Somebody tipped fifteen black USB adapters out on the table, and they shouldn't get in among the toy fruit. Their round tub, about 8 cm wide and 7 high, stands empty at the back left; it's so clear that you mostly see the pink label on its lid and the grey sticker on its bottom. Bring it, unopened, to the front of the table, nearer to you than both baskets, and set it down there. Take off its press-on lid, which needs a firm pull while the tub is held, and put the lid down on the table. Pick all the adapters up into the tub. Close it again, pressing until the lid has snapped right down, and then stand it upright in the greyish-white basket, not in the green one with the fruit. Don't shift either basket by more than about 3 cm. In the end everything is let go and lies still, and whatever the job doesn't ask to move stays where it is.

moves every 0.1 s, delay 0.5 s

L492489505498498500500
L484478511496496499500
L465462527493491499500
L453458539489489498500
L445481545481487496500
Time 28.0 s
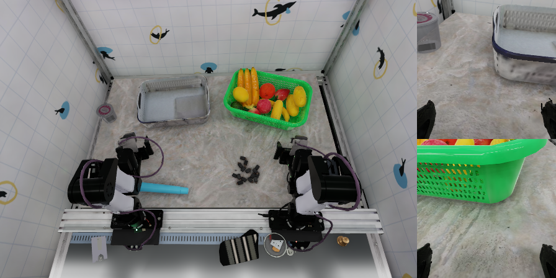C561 R576736373506540592599508490092 L410728375483529594598495519092

L444503544476486495500
L450521540475488494500
L453521535478488495500
L459512528483489496500
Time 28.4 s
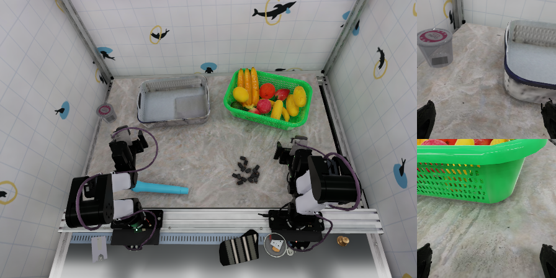C561 R576736373506540592599508490092 L402718381476528593596495527092

L463506525487489498500
L471503517491490498500
L477504511493491499500
L484503504495493499500
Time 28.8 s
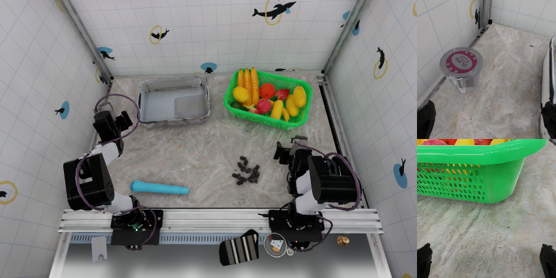C561 R576736373506540592599508490092 L385714398465545582591497541092

L488500502497495500500
L491497501499496500500
L491495502500496500500
L491494503501496501500
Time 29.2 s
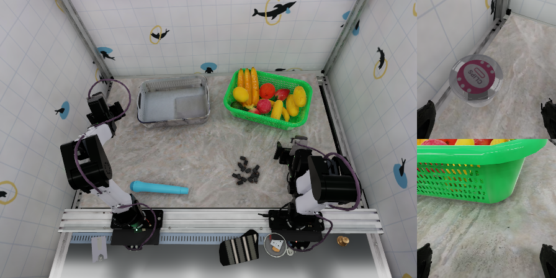C561 R576736373506540592599508490092 L375717407460557572588501548092

L491493503501496501500
L493494503501497501500
L495497501
L498500500
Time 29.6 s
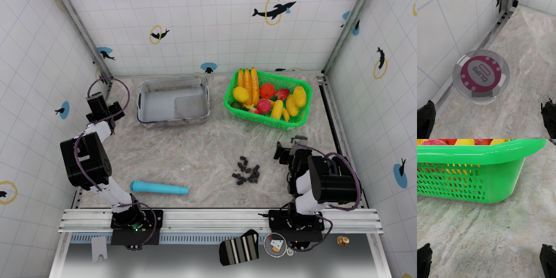C561 R576736373506540592599508490092 L374718406459559569587502549092

hold
hold
hold
hold
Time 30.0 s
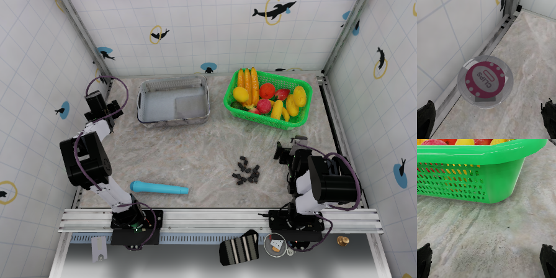C561 R576736373506540592599508490092 L372716407457558569585502552092

hold
L495508508
L490516515
L486522522
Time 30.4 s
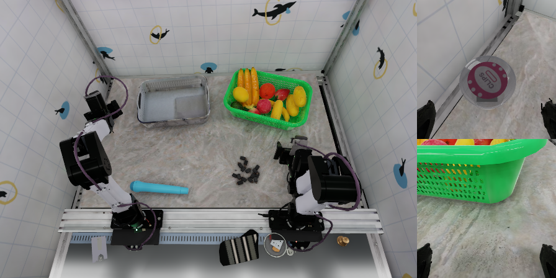C561 R576736373506540592599508490092 L372717407456559568585502553092

L485520525503501501500
L486513526505502501500
L488507527506502502500
L491502523507503502500
L494499520506503502500
L498496514505503502500
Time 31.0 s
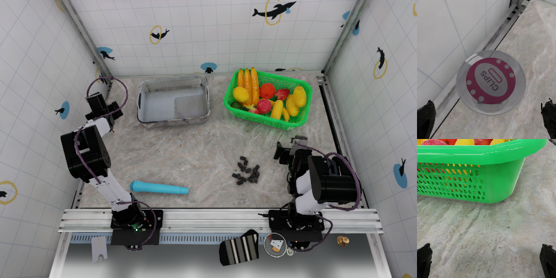C561 R576736373506540592599508490092 L369725410456562565584503554092

L499493512505504502500
L501492509505504501500
L501493508504504501500
L501494507504504501500
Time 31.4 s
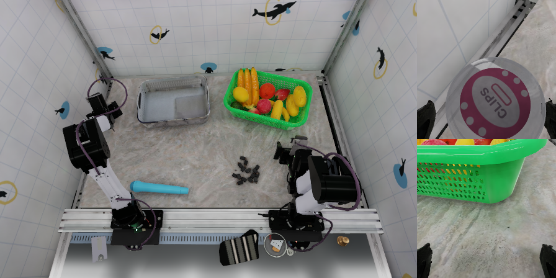C561 R576736373506540592599508490092 L365731415455562564583503555092

L501494507504503501500
L502494506503503501500
L502497504
L501499502
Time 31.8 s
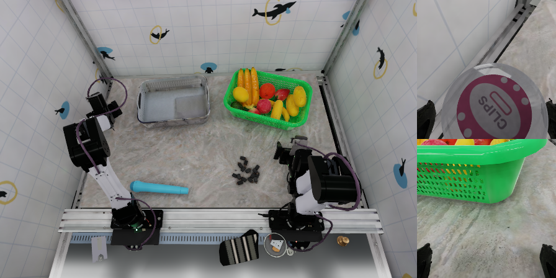C561 R576736373506540592599508490092 L364731416455561565583503555092

hold
hold
hold
hold
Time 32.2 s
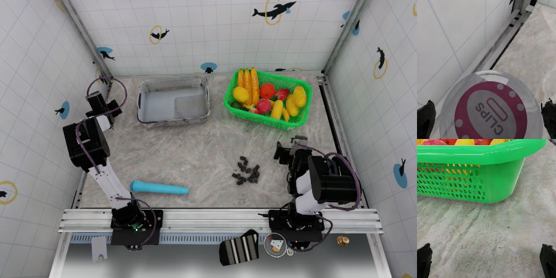C561 R576736373506540592599508490092 L364730418456559568584502553092

L500501500500499500476
L500500500500500500476
L500500500500500500486
L500500499500500500486
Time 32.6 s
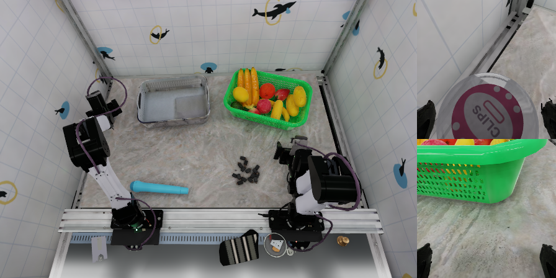C561 R576736373506540592599508490092 L364730418457558569585502552092

L500500499500500500486
L504487493
L508473487
L523467464500508500490
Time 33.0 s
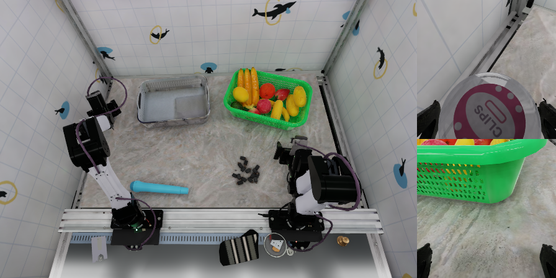C561 R576736373506540592599508490092 L364730418457558569585502552083

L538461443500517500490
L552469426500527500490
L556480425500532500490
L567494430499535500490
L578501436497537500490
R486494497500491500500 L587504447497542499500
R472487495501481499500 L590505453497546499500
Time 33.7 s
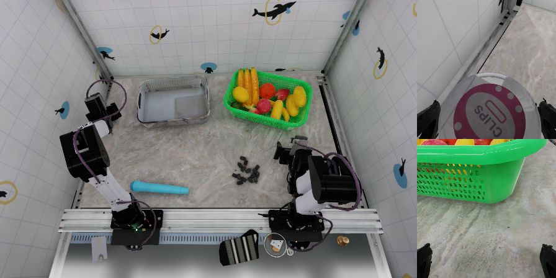C561 R576736373506540592599508490092 L370722408463558572589501545083

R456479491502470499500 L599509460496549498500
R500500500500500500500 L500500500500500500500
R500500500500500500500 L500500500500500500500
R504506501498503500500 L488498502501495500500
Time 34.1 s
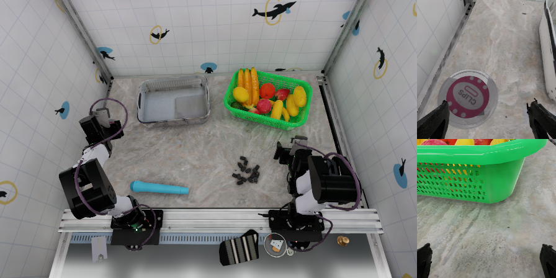C561 R575736373505540591599508490092 L389716385488556582599503512068

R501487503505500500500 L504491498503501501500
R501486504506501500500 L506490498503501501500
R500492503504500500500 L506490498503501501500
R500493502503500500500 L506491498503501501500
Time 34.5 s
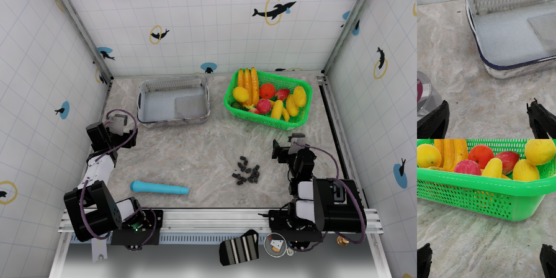C561 R570731372494536593600509503092 L403716382509556582599504487068

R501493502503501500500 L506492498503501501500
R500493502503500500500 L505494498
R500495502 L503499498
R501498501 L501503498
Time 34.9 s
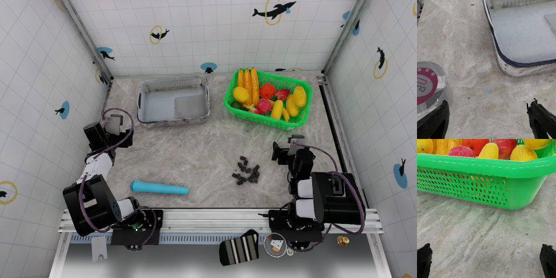C561 R570732372495538592600509502092 L400717382505557582600503491068

R500498501 L501505498
R500498501 L501505498
L500505498
L500503498
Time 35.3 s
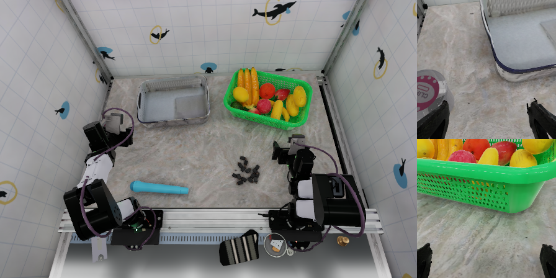C561 R570731372495536593600508502092 L401713382506554584599505490068

hold
hold
hold
hold
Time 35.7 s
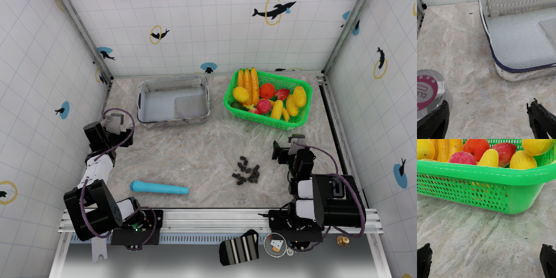C561 R570730372495536593600508502092 L401714382506554584599505490068

L488495502500492499522
L477490503500483498522
L469489504500473498513
L465488506501466498500
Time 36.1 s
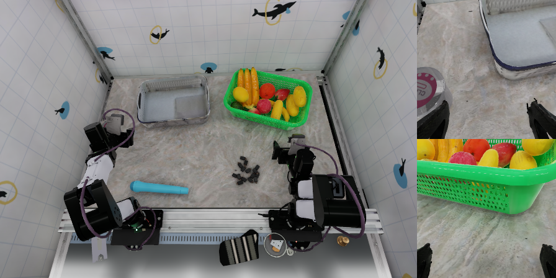C561 R570730372495536593600508502092 L401715382506555584599505490068

L464487507501462498500
L462486509503460498500
L463486509503464499500
L467491507502470499500
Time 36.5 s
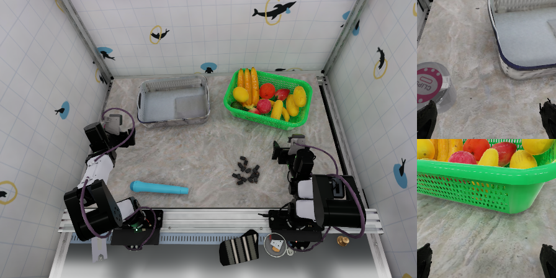C561 R570730372495536593600508502092 L398715381497556583600503502090

L476493505502479500500
L484492505502487501500
L490492505501493501500
L492492506501496501500
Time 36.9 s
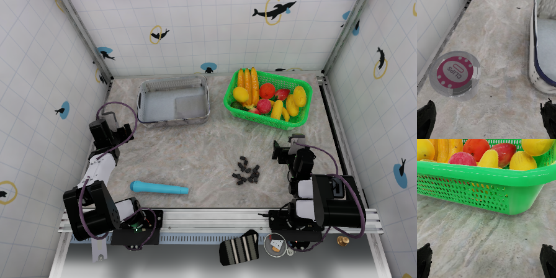C561 R570730373495536593600508502092 L392714381474557578595501530091

L494493507
L495494507
L496495505
L498498502
